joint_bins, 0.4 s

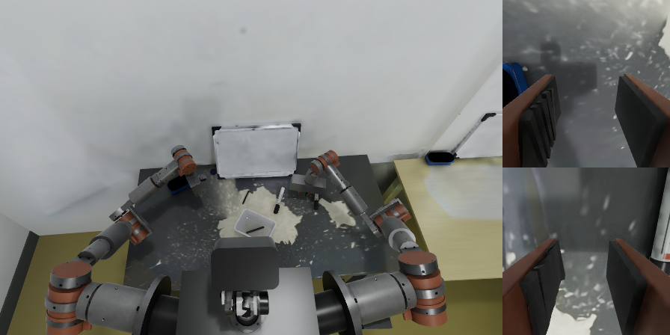R joints -54 68 65 -84 30 100 44, 531 -270 60, 16 2 -99, -18 -98 -5, 28. L joints -131 -82 132 -89 -36 107 4, 521 213 141, 3 -8 -100, -89 -45 1, 36. Camera -132 -4 1270, 56 -2 -83, -3 -100 0

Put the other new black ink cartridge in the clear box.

115 113 145 114 122 130 117 99 128 128 128 128 128 128 128 123
